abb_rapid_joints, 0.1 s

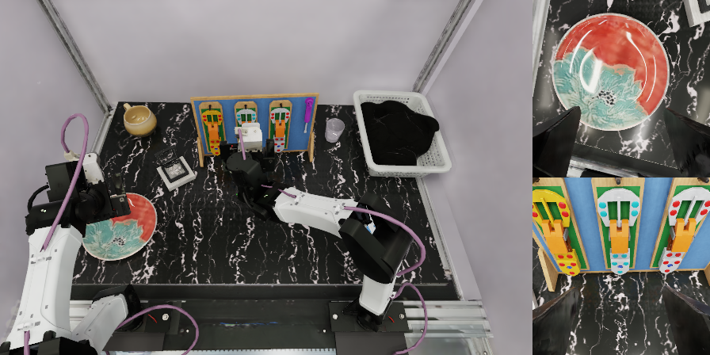R joints 52 106 69 21 47 11, 404 13 200, 98 6 -17, 7 -100 1, 84. L joints 14 55 50 -47 -2 -1, 234 369 170, 60 18 -78, 27 -96 -1, 84. Camera -124 -21 889, 54 -2 -84, 0 -100 2
T_ROB_R: MoveAbsJ [51.5,105.6,68.8,21.4,46.9,10.8], vmax, fine, tool0;
T_ROB_R: g_MoveTo 83.5;
T_ROB_L: MoveAbsJ [14.2,55.1,50.3,-46.5,-1.6,-1.0], vmax, fine, tool0;
T_ROB_L: g_MoveTo 83.6;

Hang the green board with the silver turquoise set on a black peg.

T_ROB_R: MoveAbsJ [51.5,105.9,68.8,21.2,46.5,10.6], vmax, fine, tool0;
T_ROB_R: g_MoveTo 83.7;
T_ROB_L: g_MoveTo 84.0;
